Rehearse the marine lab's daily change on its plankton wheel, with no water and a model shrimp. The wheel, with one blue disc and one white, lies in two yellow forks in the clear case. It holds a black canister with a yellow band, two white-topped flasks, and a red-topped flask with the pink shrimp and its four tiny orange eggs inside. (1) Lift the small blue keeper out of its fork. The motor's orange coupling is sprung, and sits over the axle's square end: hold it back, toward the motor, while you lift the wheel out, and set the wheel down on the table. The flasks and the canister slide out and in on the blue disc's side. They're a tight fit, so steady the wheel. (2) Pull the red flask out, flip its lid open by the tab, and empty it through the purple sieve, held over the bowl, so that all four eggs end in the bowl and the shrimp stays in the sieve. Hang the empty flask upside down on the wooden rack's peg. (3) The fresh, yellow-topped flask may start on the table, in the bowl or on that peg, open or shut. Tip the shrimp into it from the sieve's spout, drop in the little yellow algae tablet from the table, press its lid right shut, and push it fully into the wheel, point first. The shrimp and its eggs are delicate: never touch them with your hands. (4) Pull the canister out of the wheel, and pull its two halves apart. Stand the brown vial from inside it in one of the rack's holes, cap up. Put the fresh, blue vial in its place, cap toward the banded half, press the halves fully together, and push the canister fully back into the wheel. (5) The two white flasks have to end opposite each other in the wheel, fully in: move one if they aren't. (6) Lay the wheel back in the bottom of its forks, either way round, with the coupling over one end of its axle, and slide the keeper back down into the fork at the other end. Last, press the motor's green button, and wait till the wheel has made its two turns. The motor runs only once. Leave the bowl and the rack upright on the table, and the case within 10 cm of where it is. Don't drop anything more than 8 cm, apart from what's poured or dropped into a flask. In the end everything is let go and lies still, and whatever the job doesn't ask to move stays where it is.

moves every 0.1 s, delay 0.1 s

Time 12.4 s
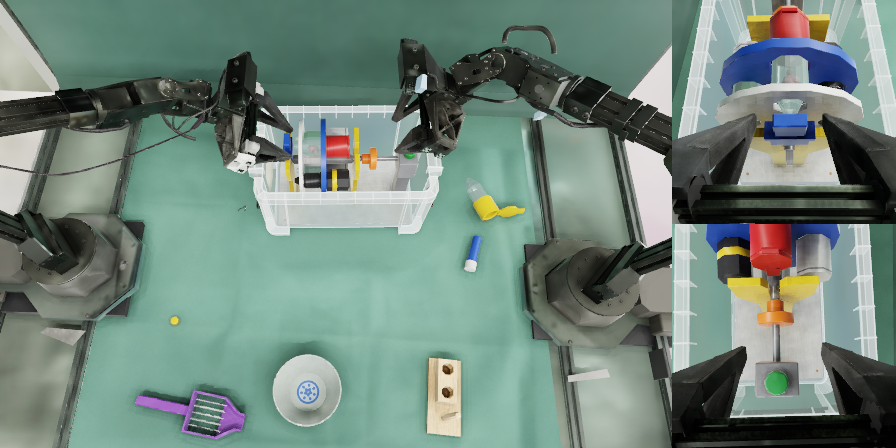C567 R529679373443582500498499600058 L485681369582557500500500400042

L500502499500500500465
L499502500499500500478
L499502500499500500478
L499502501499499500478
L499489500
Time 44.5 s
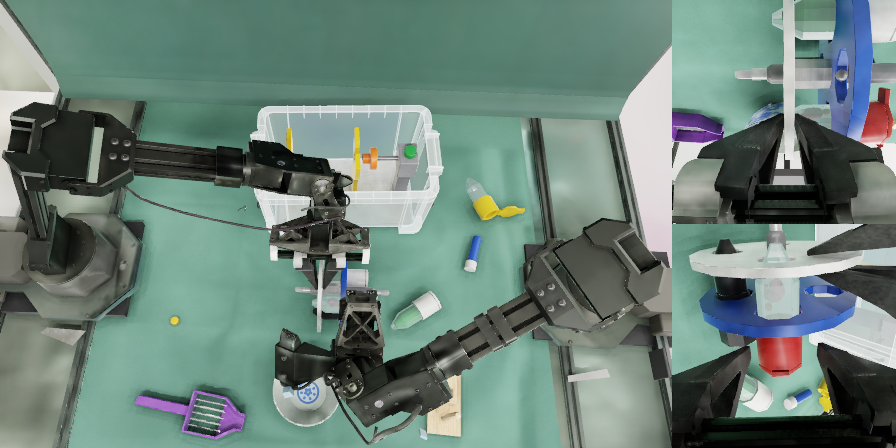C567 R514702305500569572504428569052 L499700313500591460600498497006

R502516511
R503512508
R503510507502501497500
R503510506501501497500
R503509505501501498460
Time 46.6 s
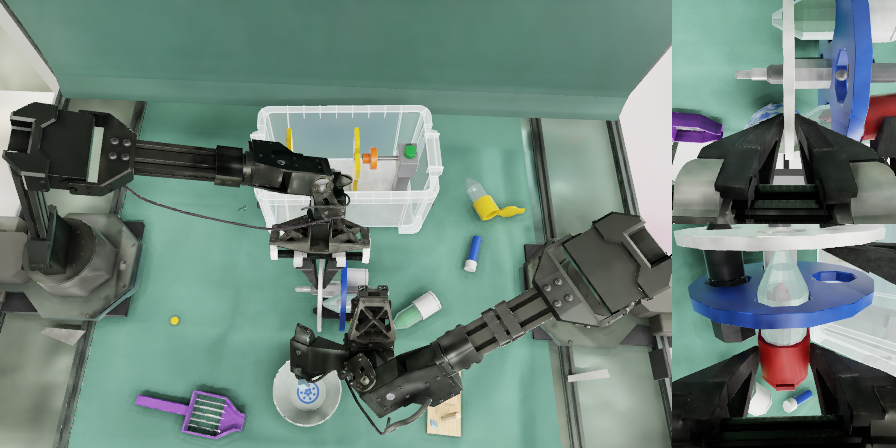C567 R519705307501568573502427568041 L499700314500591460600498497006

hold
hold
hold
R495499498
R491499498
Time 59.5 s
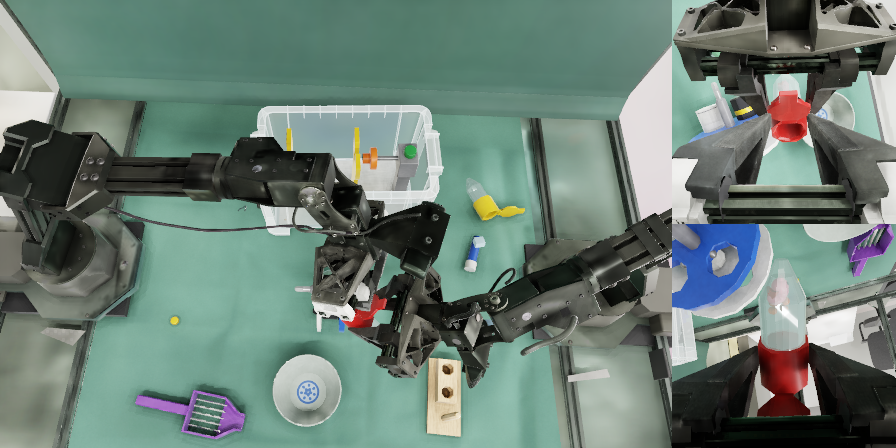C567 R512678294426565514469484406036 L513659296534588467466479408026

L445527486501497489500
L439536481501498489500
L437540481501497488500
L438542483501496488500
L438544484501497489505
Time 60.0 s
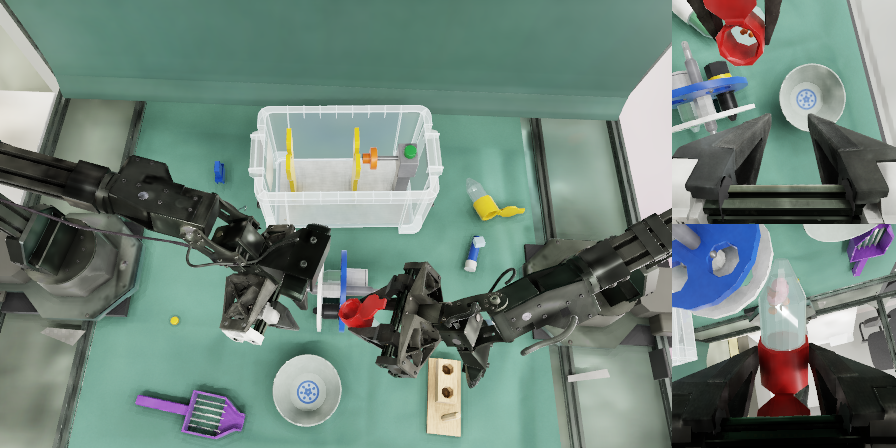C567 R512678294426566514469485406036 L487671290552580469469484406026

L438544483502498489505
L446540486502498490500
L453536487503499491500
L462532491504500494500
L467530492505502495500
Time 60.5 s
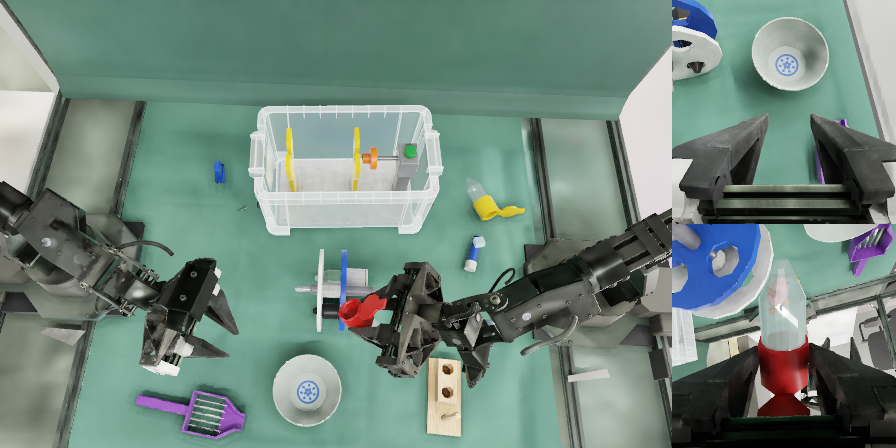C567 R512678294426566514469485406036 L464683284566570472473487405031

L471527494505501495500
L472526494505501495500
L471527494506502495500
L470528494507501495500
L466530493507501494500
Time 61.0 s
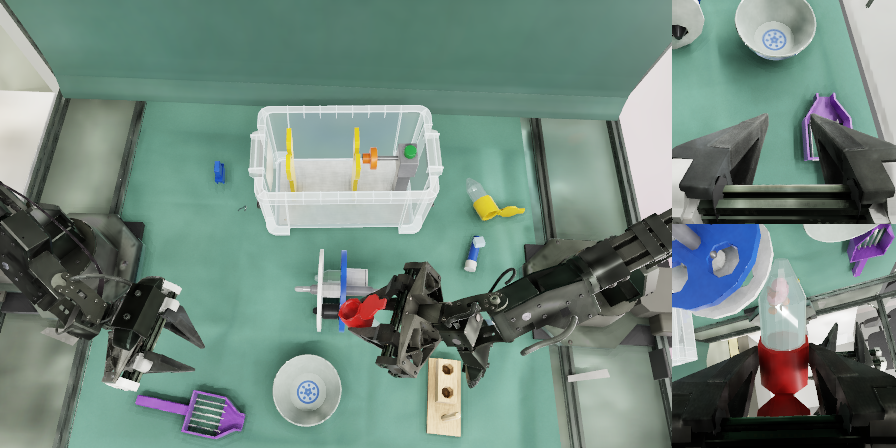C567 R512678294426566514469485406036 L451691280572563473475487404031

L462531492508501492500
L456535491508500491500
L451537490508499489500
L447538490509499487505
L446537490509499486505
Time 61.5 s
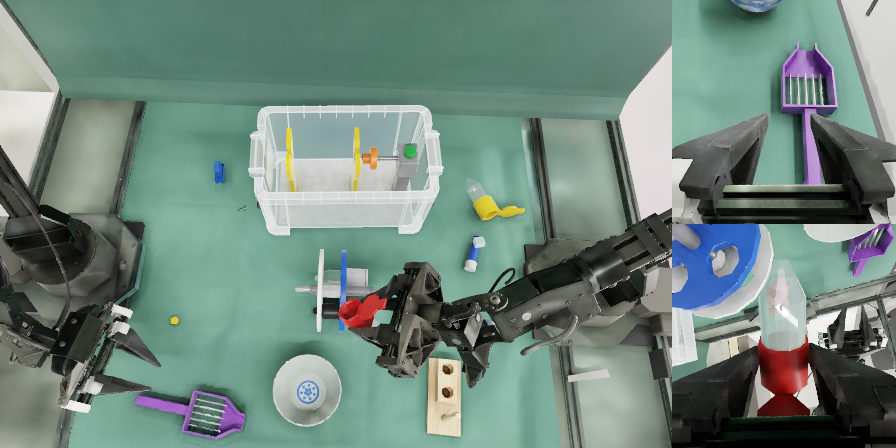C567 R512678294426566514469485406036 L430703274580555476478490403032

L452534493508498486500
L458529493506498487500
L475524495505498489500
L489521496505498491500
L506516499505498494500
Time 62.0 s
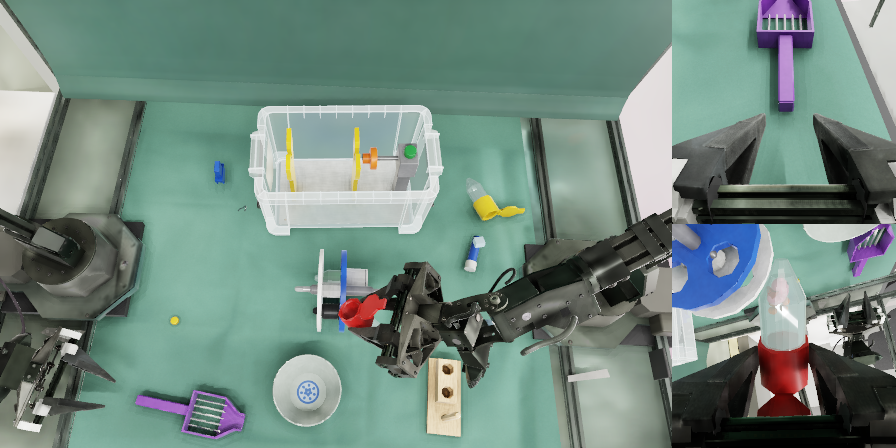C567 R512678294426566514469485406036 L412716270587545480479497402035

L514512501504499495500
L514507503503499497500
L510504505503499497500
L506502505503500497500
L506502506504500497500
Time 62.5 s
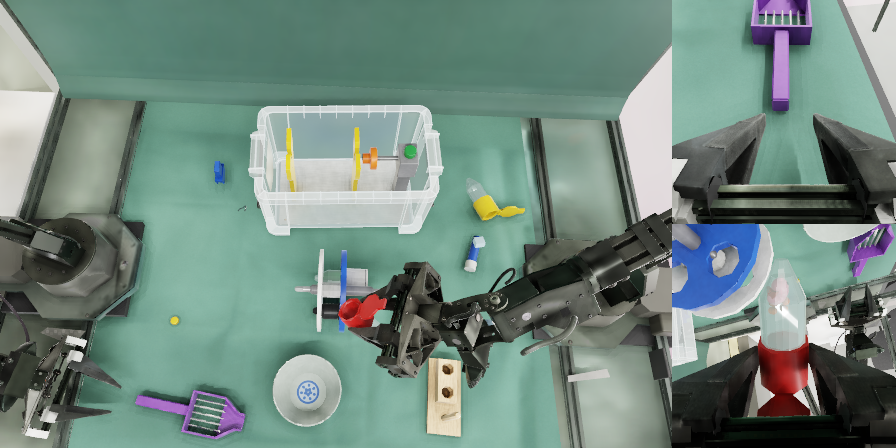C567 R512678294426566514469485406036 L414718268588544480479497402035

L506502506504500497500
L506502506504499497500
L505502506503499497500
L504501506502499498500
L502500503
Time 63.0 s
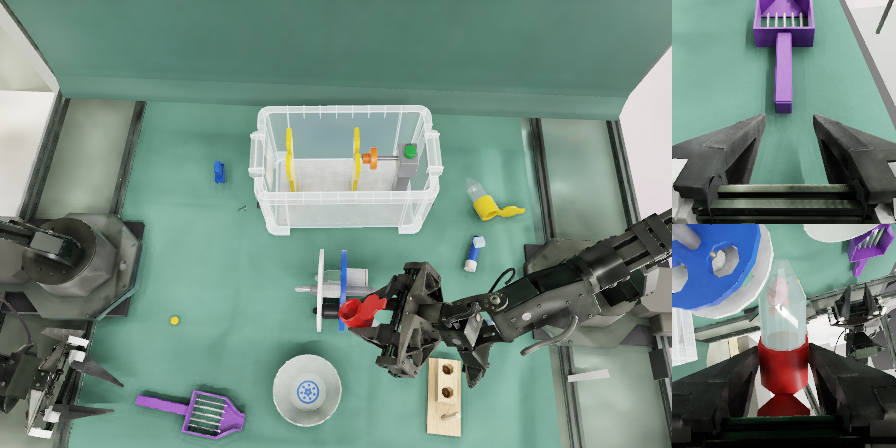C567 R512678294426566514469485406036 L415719269589542481479500402035

L501500502
L501500502
hold
hold
hold
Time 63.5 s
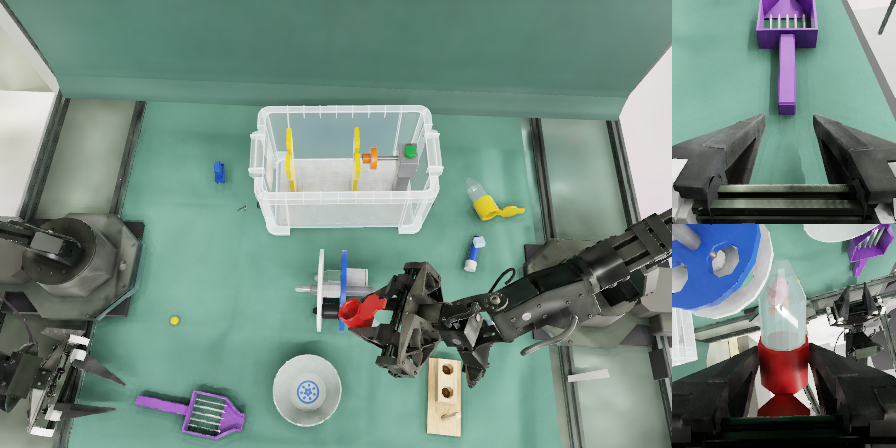C567 R512678294426566514469485406036 L415719269589542481479500402035

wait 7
L511505498
L521509497
L528512497
L528513496
L523511496
L519509496501502500500
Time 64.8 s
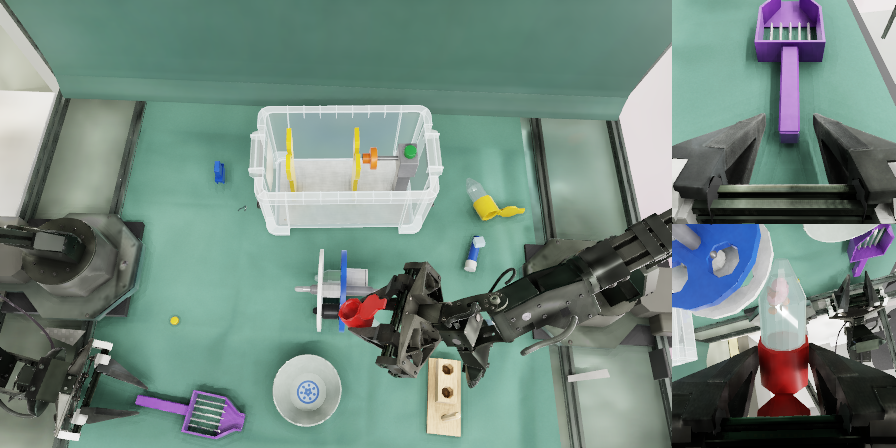C567 R512678294426566514469485406036 L426723268589541482480500402035

L515508496
L513507496
L508505497
L503502497
L500500497
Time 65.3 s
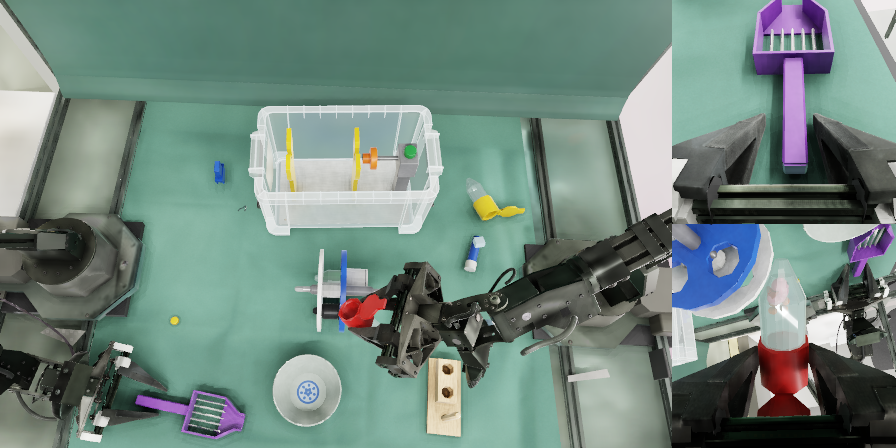C567 R512678294426566514469485406036 L431725268589541482479502402035

L499500497
L499500498499500500465
L499500497499500500465
L499500498500500500478
L499500497499501500486
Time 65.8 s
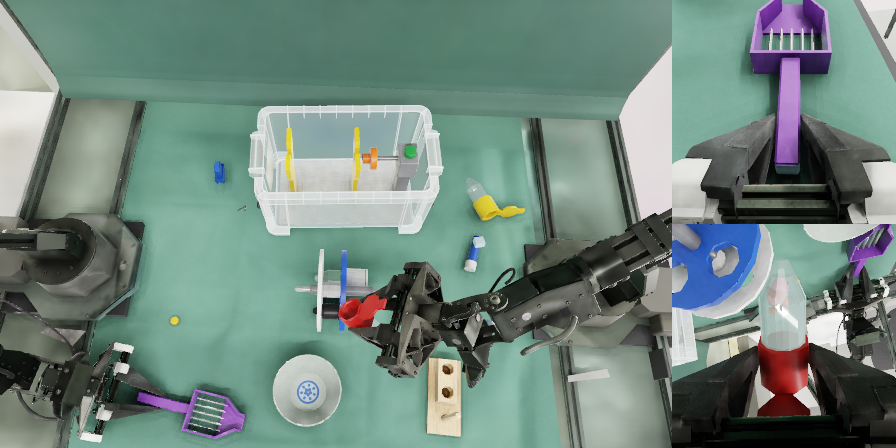C567 R512678294426566514469485406036 L431726268589541482479501402016

L499500497499501500486
L500500498500500500486
L501486499
L503472499
L520457500498495499490
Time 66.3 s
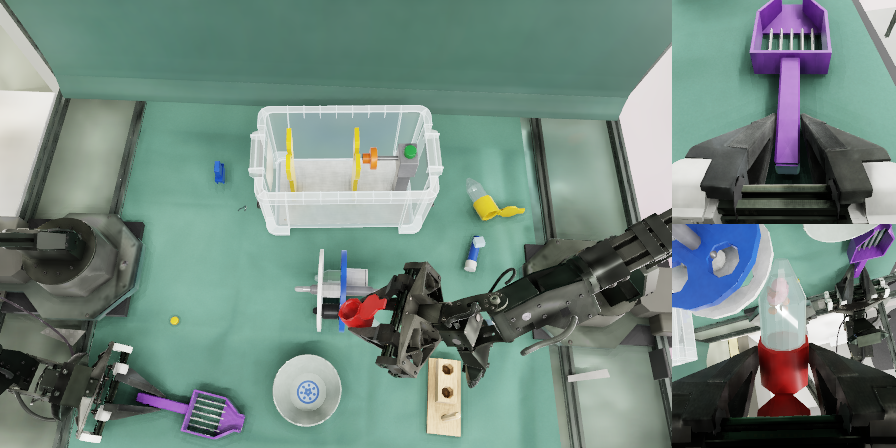C567 R512678294426566514469485406036 L431722267589541481478502402016

L536451505498491497490
R492498488492505502490 L554452508498485495490
R484494478485511505490 L561456507498484494490
R476495466479514507490 L562471505498485494490
R473497459477515508490 L561483504497486494490
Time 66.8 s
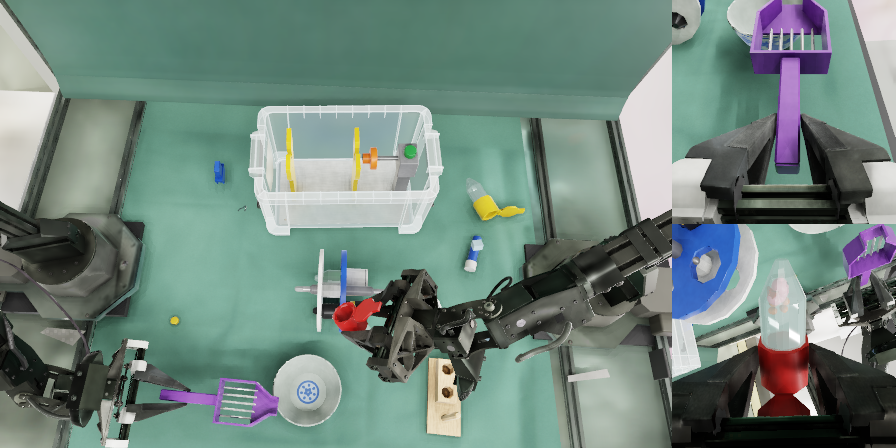C567 R507677289424564513459469414036 L452705269593537499497503400016

R472503458477516509490 L552497502499489495490
R471505459477516509490 L544505501500491495490
R472510459478515509490 L532507499500493496490
R474513462478514509490 L525505498499495496490
R478513467481512508490 L515500498499497497490
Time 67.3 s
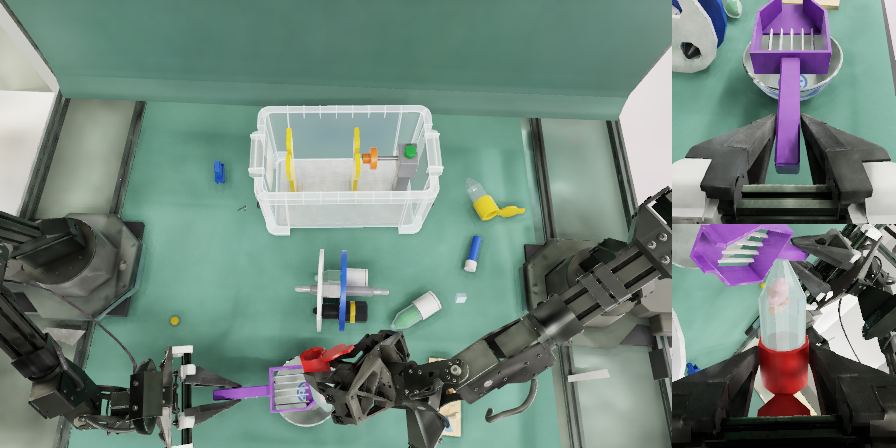C567 R495682273419557513447436445036 L469709270594532512511503401016

R481513471485509506490 L509496499499499497490
R485508478489507505490 L505494498
R489504483491506504490 L504494498
R494500490494503503490 L504494499
R497496493497501502490 L503494499
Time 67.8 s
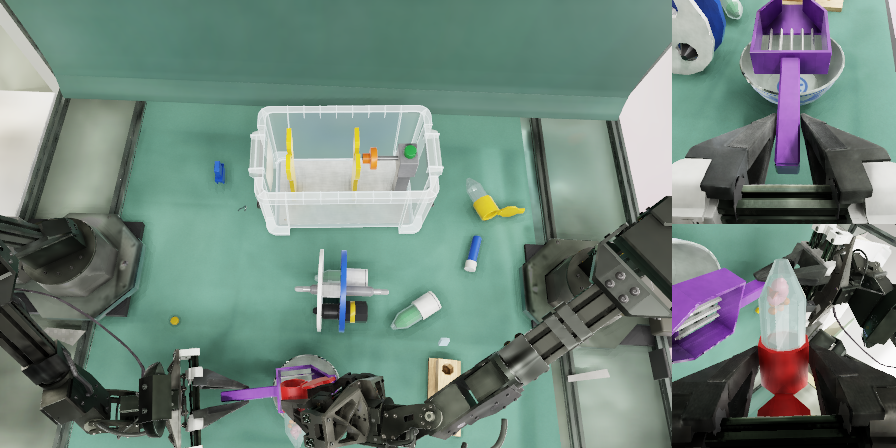C567 R489688266417554513446425461036 L470709269594531512512503401016

R498495496498501502490 L503495499
R499494496 L502496499
R499494496 L501497499
R499494496 L501498500
R500495496 L500498500
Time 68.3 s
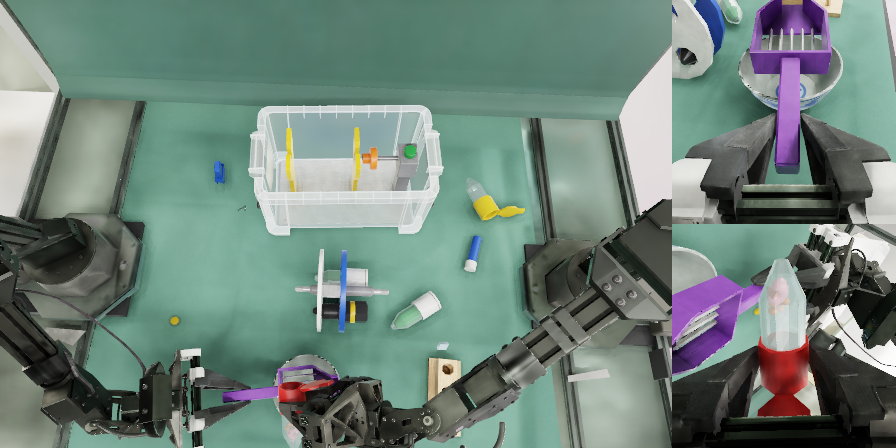C567 R488687265416553513447425462036 L471709269594530512512502401016

R500497498
L500498500
hold
hold
hold
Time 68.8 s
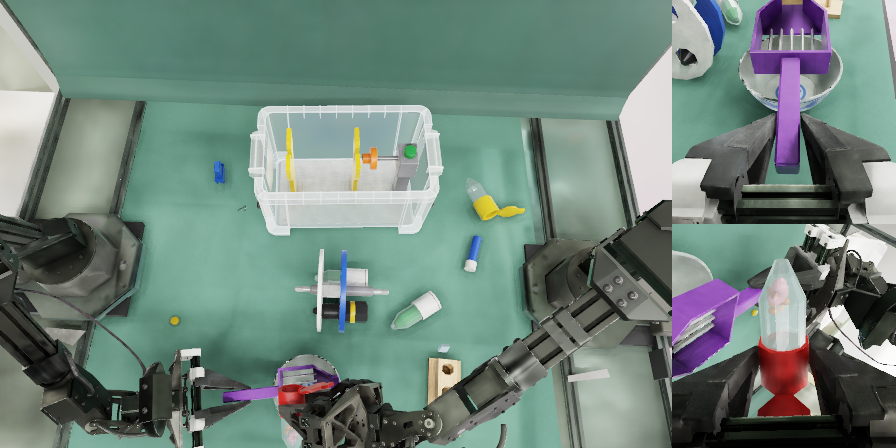C567 R488687265416552513447424463036 L471708269595530512512502401016

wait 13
R499506500495503500490 L499505498500498501490
R498513500490506501490 L498510496500496502490
R498519499488507501490 L498510497501497502490
R499523499488507500490 L497509497
R500526501489508499490 L497507498
R500526502488508499490 L497506497
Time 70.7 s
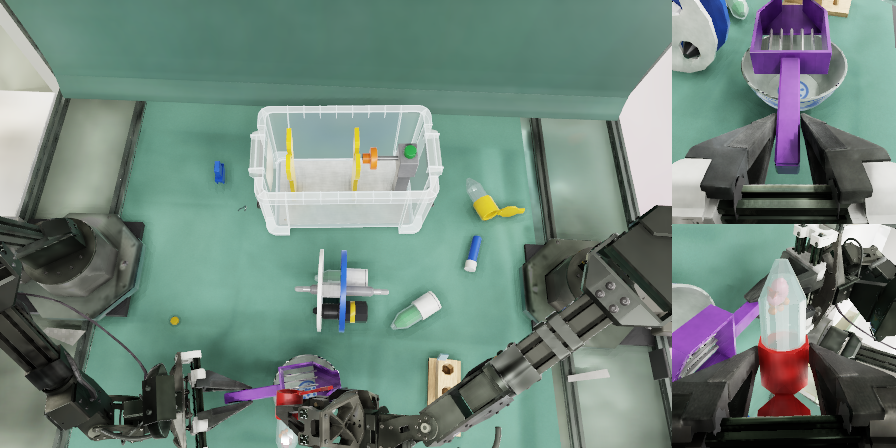C567 R487691263415551512447416485036 L471709269594532516517500401016

R501522502488508500490 L497505497
R501517503488508500490 L497505497
R501514504488509500490 L497504497
R500512506487509499490 L499502498
R500511507487509499490 L499501499
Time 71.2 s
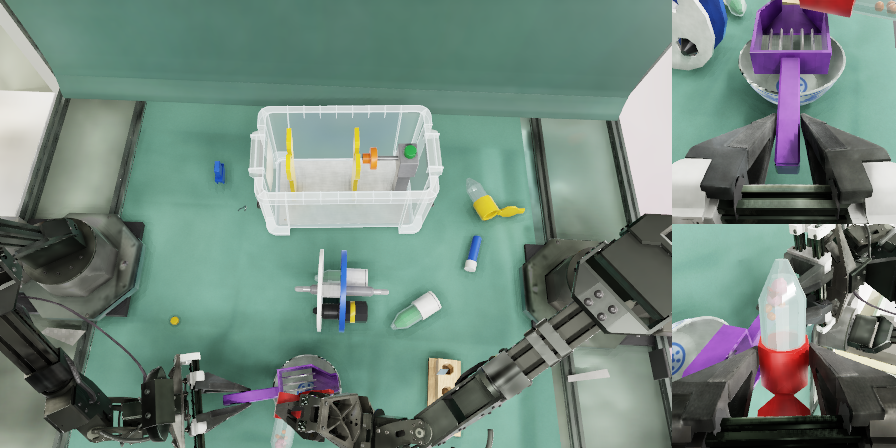C567 R487695263415551512450414511036 L470710269593532516516502401016

R500510507487509499490
R500510509487510499490
R500508509487510499490
R500508510487510500490
R500507509487510500490
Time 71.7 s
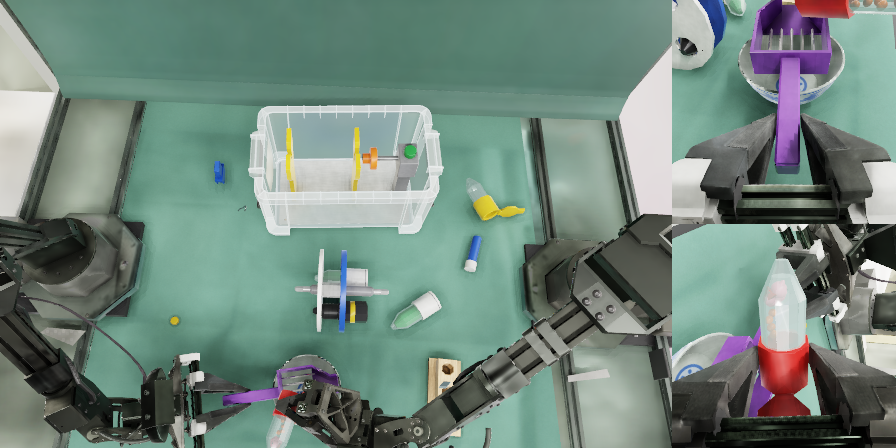C567 R486696264415552512455418537036 L470710269593532516516502401016

R500507510487510500490
R500506509487509499490
R501506509487509499490
R502507509486510499490
R502504509486510500490
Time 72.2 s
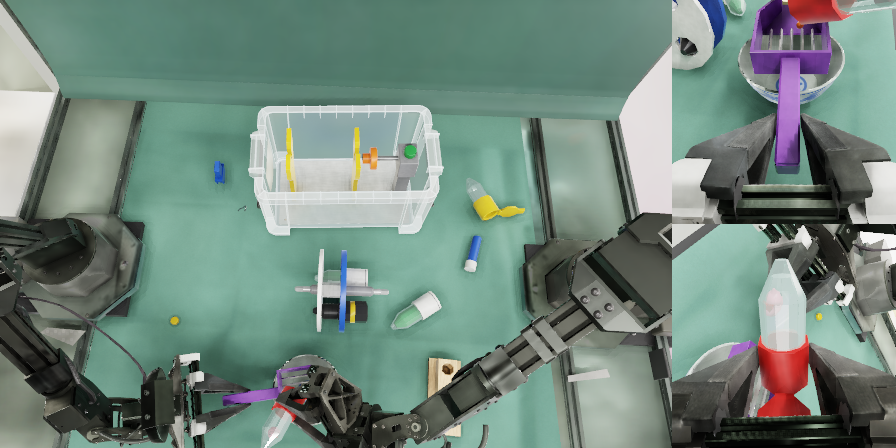C567 R486697265416552512464428559036 L470711269593532516516502401016

R501503510486510501490
R501502510486510501490
R501500510486510501490
R501499510486509501490
R502500509487509501490
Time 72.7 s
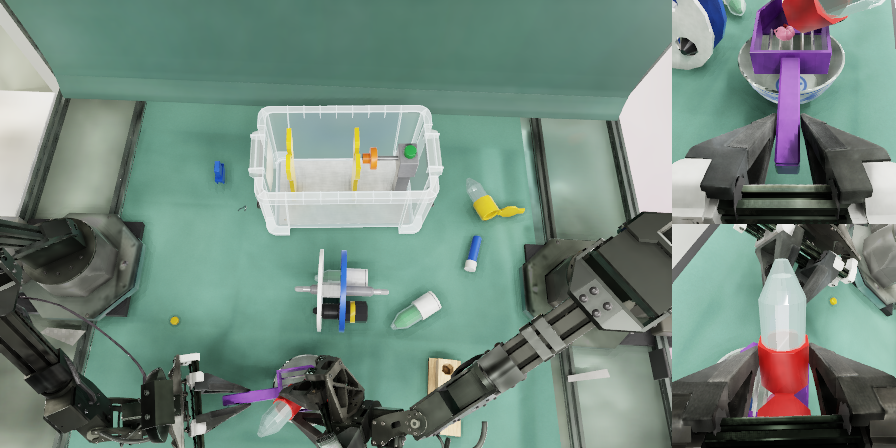C567 R486698266416553512474442577036 L470711269593532516516502401016

R501497509486510501490
R502497509486510501490
R502497509486510501490
R501497510486510501490
R502497509487509501490
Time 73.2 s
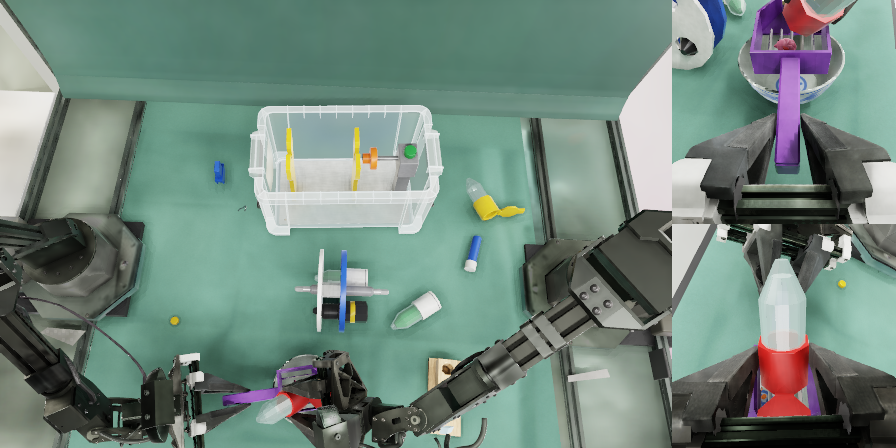C567 R487699267416554512489463592036 L470711269593532516516502401016

R502496510487509501490
R502497508492506501490
R501497507497503501490
R501497507
R501497506
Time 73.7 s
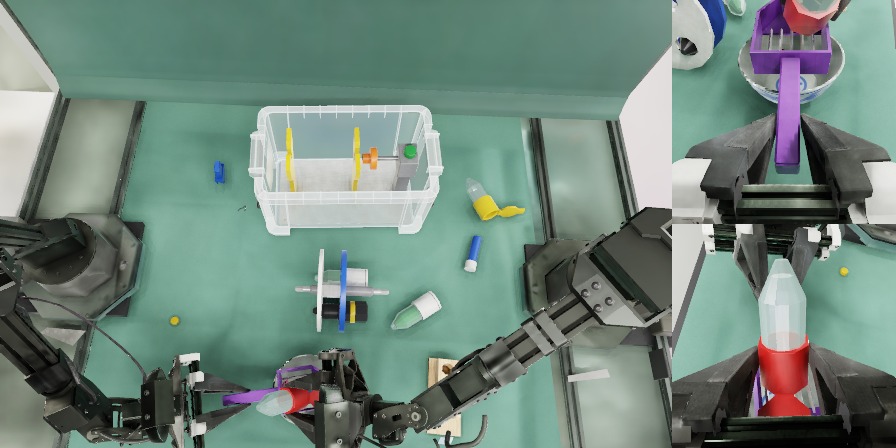C567 R487698268416554512496473596036 L470711269593532516516502401016

R502498506
R501498506
R500498506
R500498503
R500499502
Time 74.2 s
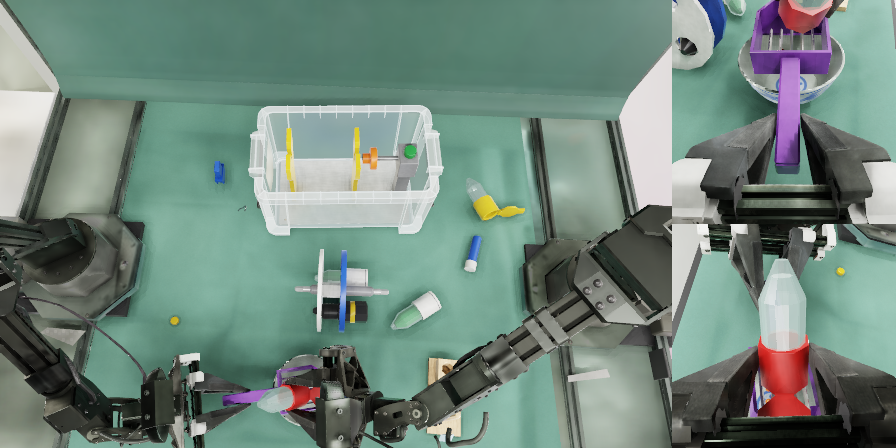C567 R487698269416553512497473596036 L470711269593532516516502401016

hold
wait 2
R502487500
R504475499
R519475499497502505490
R533482497495503510490
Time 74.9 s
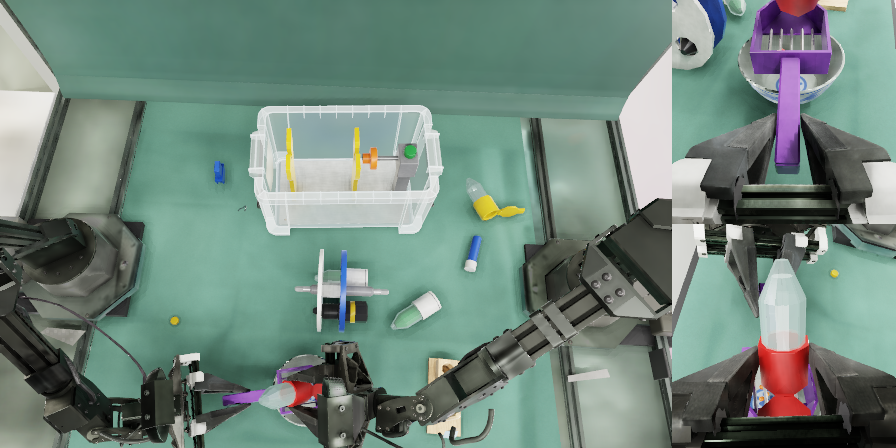C567 R489692271416552513499474597036 L470711269593532516516502401016

R552492493495503514490
R563497491496502517490
R568498492496503519490
R570499493496503519490
R569500494496503519490
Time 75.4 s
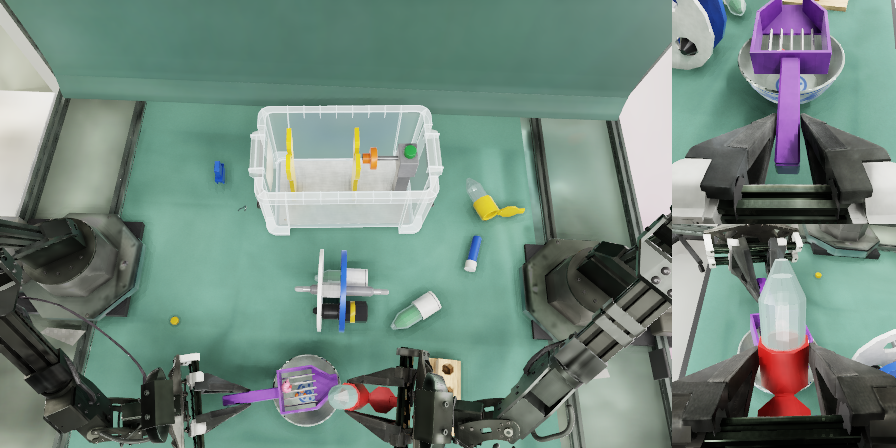C567 R516689268406531516512487598036 L470711269593532516516502401016

R567500496496504519490
R559500498498504517490
R553503499498504514490
R544506501500504511490
R537507500501503509490
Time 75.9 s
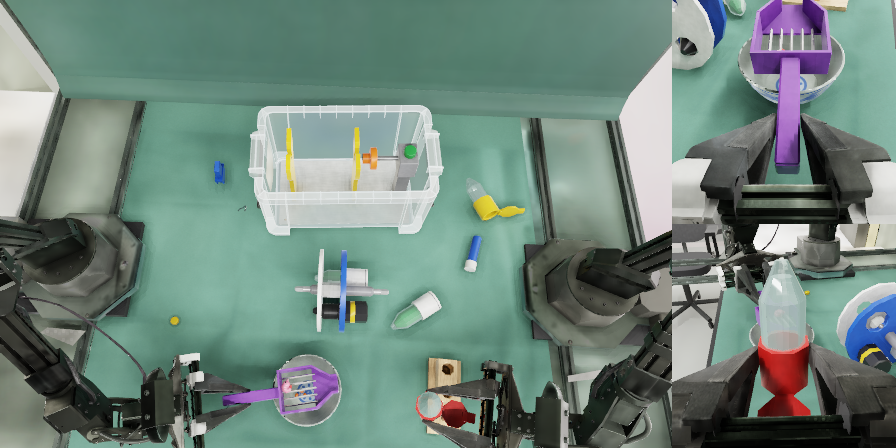C567 R541687265402508520520500598036 L470711269593532516516502401016

R528507500502502507490
R522507501502502505490
R513508501503501503490
R506508501504501501490
R503508501504500500490
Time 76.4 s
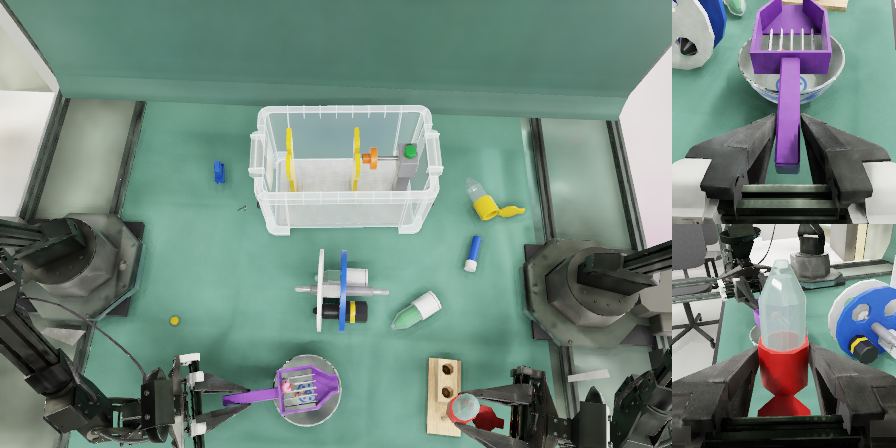C567 R549687264402502522522504597036 L470711269593532516516502401016

R502508501504500500490
R502508501504500500490
R502508500504500500490
R501506500
R501503500
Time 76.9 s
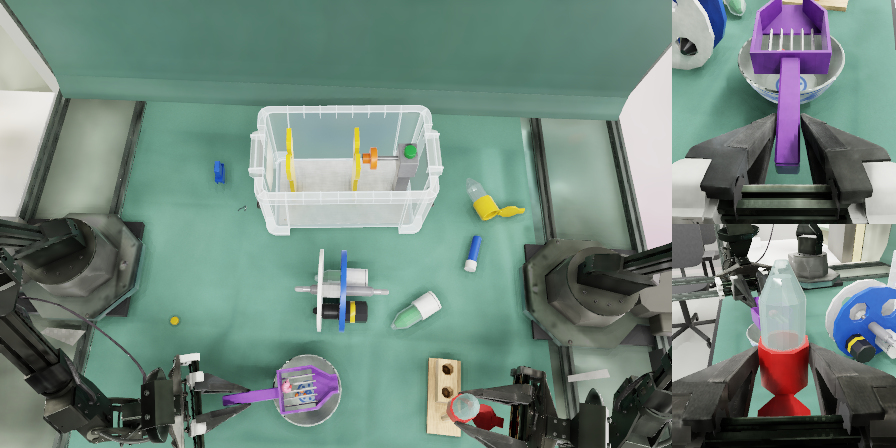C567 R549688264403501522522501597036 L470711269593532516516502401016

hold
hold
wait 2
R501511498 L499489501
R502521497 L498476501
R503529497 L489468506499501499490
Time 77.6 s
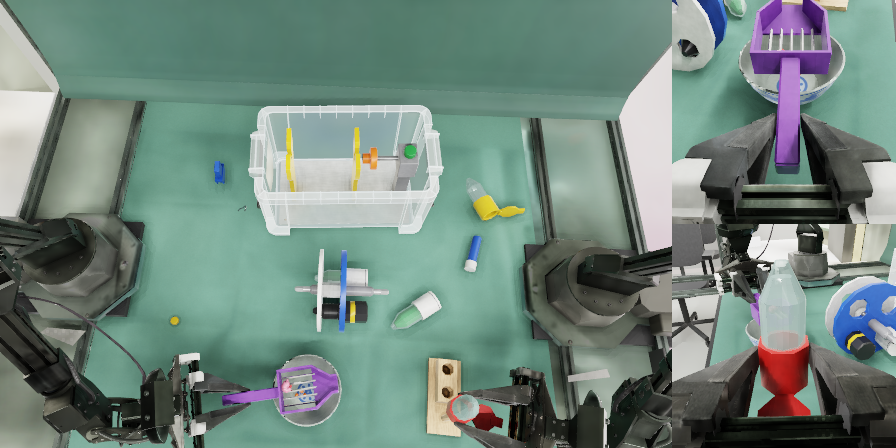C567 R549692264403501522522501597036 L470708269593532516516503401016

R502533497 L480467511498503499490
R502535498500500497490 L473471516499504500490
R502536498499500496490 L471473518500504501490
R502533498499500496490 L470474519500504501490
R501529498499500497490 L469475519500504501490
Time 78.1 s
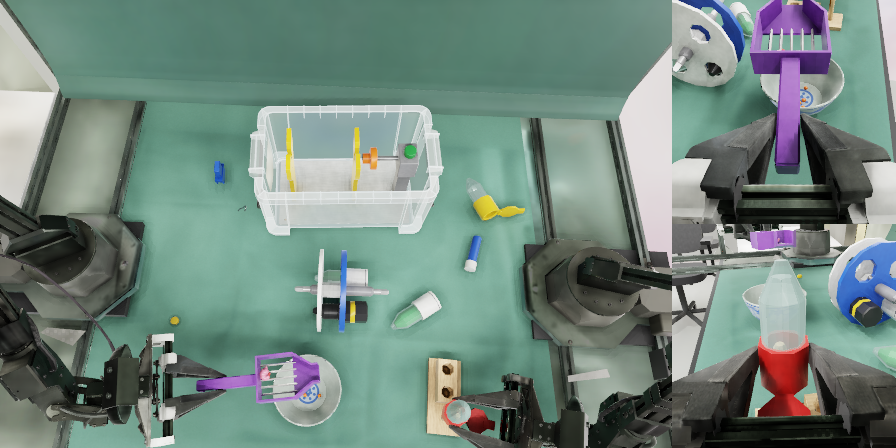C567 R550707264402504522522500598036 L460694274594532510510501401016

R501523498 L470475519501504501490
R501518498 L470477519501504501490
R501510498 L471477519500505500490
R501505498 L471478519501505501490
R500500498499501500519 L473480517501504501490
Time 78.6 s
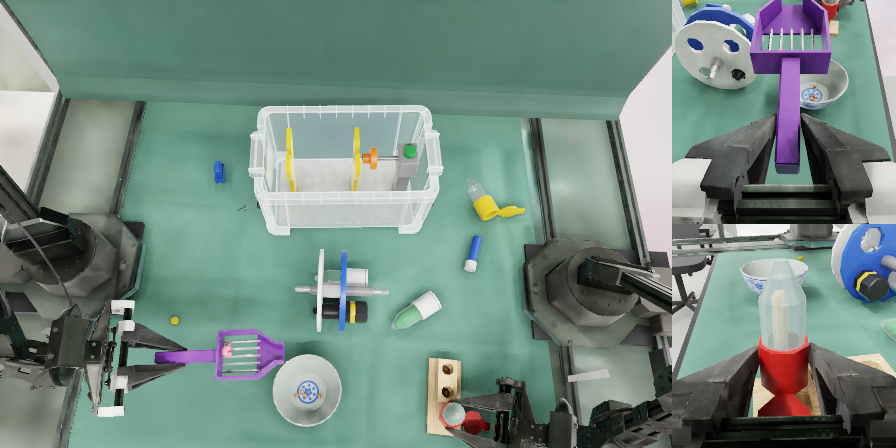C567 R551714264402506521521500598036 L449682281595532504504501400016

R500500498499501500519 L476483515501503501490
R499499499499500500517 L482489512501503501490
L486492509
L493498505
L497502502503501500490
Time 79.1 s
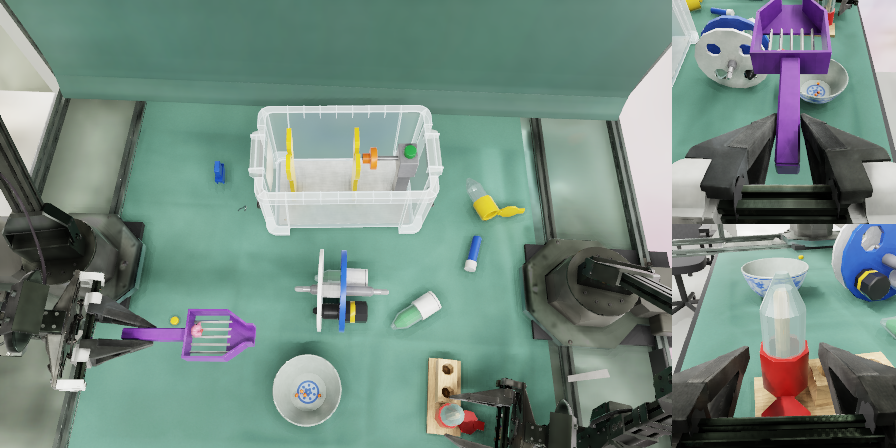C567 R551714263403506522522500598054 L440674287594533499499499400016

L499504501503501500490
L500504500503501500490
L500505499
L500505500
L500504499
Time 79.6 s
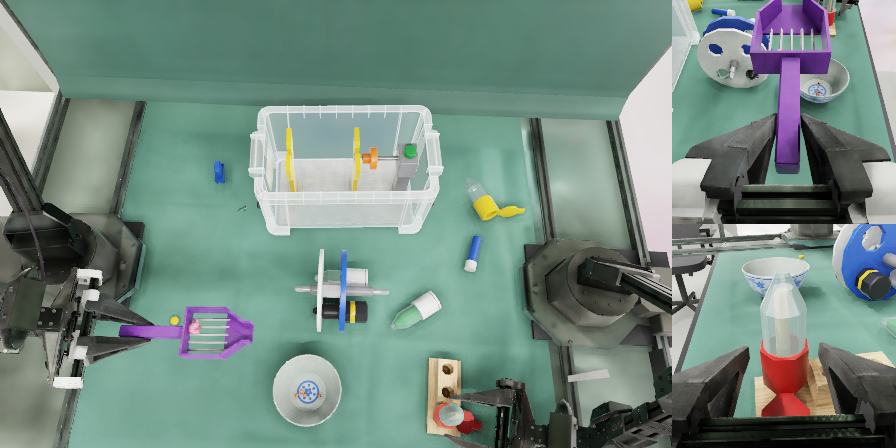C567 R551714263402506521521500598054 L440674287594533499499500400016

L500502499
hold
hold
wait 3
R515499497
R529499495
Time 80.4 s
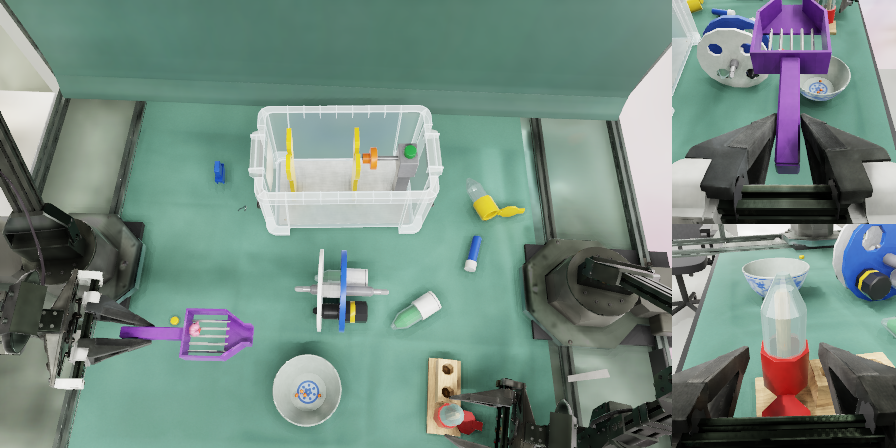C567 R552714263403506522522501597054 L440675287594533499499502400016

R534496502513501495500
R530493512526503491500
R520491524535504487500
R514492531539504484500
R512493533539503481500
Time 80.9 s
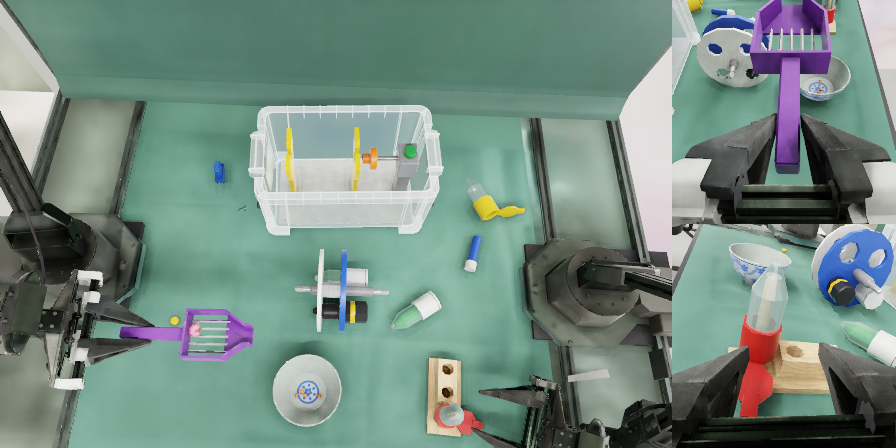C567 R563711268405512529522461589054 L440675287594533499499502400016

R512493533539503480500
R511494534537502478500
R512494534537501476500
R511495536534500474500
R511496536532500472500
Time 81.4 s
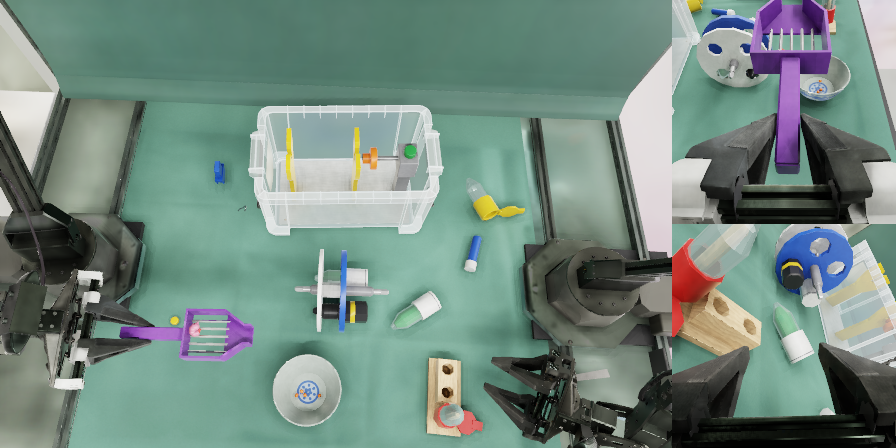C567 R567707280412525541502417556054 L440675287594533499499502400016

R511497537528499470500
R510497538525499468500
R510498538519498467500
R509499538515498466500
R509499536509497467500
